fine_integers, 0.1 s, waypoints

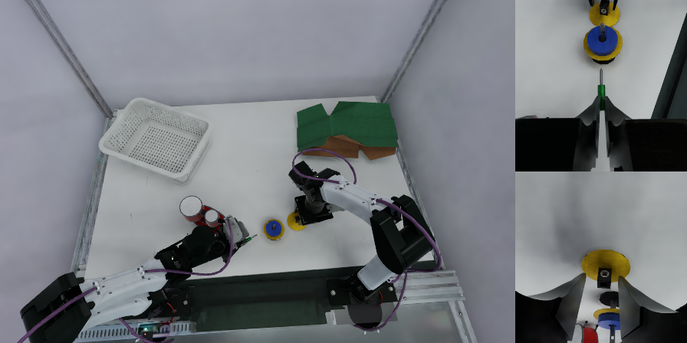R 239 -153 29, 3 -7 -100, -99 -16 -1, 45. L 157 38 78, 39 -82 -42, -91 -43 0, 9. Camera -85 13 959, 48 -3 -88, -6 -100 0
23881,-15348,2919,23599,-20101,1064,4526,15721,3771,7846,18977,-12032,12128,905

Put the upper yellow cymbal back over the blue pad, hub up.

23641,-15345,2460,23569,-19825,1040,4436,15734,3764,7848,19016,-12031,12153,0
